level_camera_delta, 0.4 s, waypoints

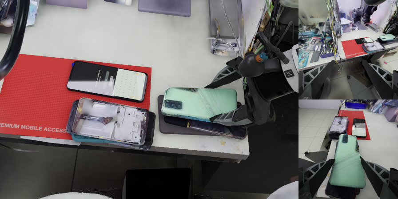R 201 658 406, -66 75 2, 1 -1 100, 75. L -244 557 240, 25 59 77, 95 -1 -30, 82. Camera 711, 10 85 52, 99 -12 0

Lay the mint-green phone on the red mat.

R366496568503531519460
